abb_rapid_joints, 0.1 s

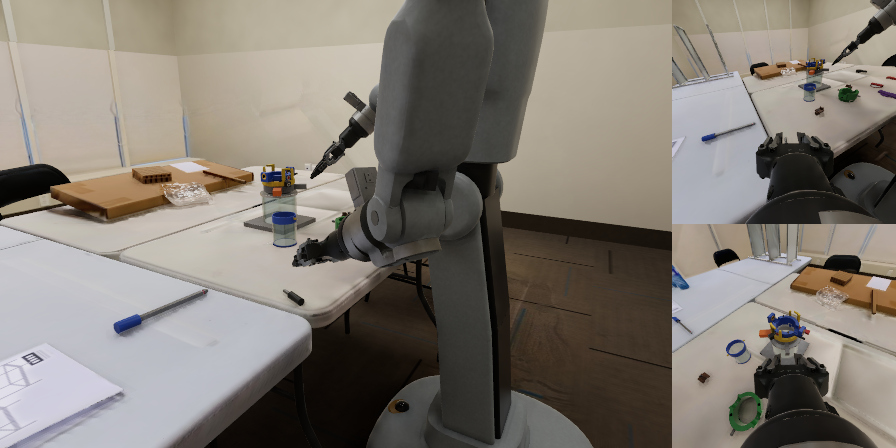R joints -1 36 -68 127 92 -21 46, 432 -50 148, 59 38 -71, 53 -85 0, 31. L joints 3 26 121 -112 -34 -46 -12, 174 378 80, 79 -35 -50, -45 -89 -8, 34. Camera -246 975 371, 49 -82 -29, -86 -51 0
T_ROB_R: MoveAbsJ [-1.3,36.3,-68.3,127.4,92.3,-21.3,46.4], vmax, fine, tool0;
T_ROB_R: g_MoveTo 30.8;
T_ROB_L: MoveAbsJ [3.0,25.5,120.7,-111.9,-34.4,-45.9,-11.8], vmax, fine, tool0;
T_ROB_L: g_MoveTo 34.0;

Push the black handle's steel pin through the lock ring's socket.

T_ROB_R: g_MoveTo 31.6;
T_ROB_L: MoveAbsJ [-2.3,27.4,124.9,-109.7,-39.8,-46.5,-5.6], vmax, fine, tool0;
T_ROB_L: g_MoveTo 33.8;
